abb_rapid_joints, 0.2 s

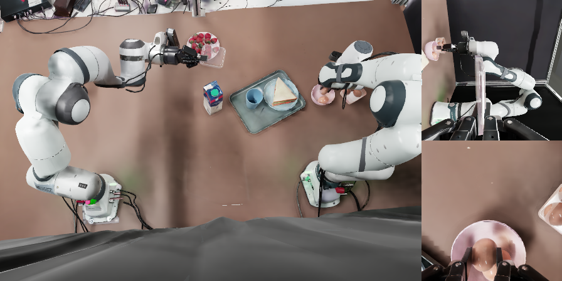R joints -14 3 3 -151 0 154 13, 422 -604 79, -1 0 -100, -42 -91 0, 34. L joints -18 27 -11 -110 -99 98 47, 470 -2 333, -24 -96 10, 3 9 100, 9. Camera -143 3 1304, 26 -1 -97, -6 -100 -1
T_ROB_R: MoveAbsJ [-13.8,2.5,2.6,-151.0,-0.4,153.8,12.7], vmax, fine, tool0;
T_ROB_R: g_MoveTo 34.0;
T_ROB_L: MoveAbsJ [-17.9,27.2,-11.0,-109.8,-99.5,97.9,47.3], vmax, fine, tool0;
T_ROB_L: g_MoveTo 8.9;

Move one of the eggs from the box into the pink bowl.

T_ROB_R: MoveAbsJ [-13.9,5.1,2.5,-151.0,-0.7,156.5,12.9], vmax, fine, tool0;
T_ROB_R: g_MoveTo 0.2;
T_ROB_L: g_MoveTo 0.0;
